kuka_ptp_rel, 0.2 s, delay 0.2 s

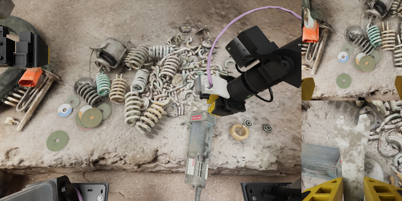R joints 30 90 68 -57 -19 -53, 246 -105 135, 0 38 -93, 100 -8 -3, 22. L joints 12 78 97 -84 6 11, 276 355 310, 44 -1 -90, 0 -100 1, 94. Camera 40 77 582, 45 0 -89, 0 -100 0

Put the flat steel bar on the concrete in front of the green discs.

R: PTP_REL {A1 4.60, A2 2.50, A3 2.29, A4 1.35, A5 0.64, A6 3.63}
R: GRIP(0.6)
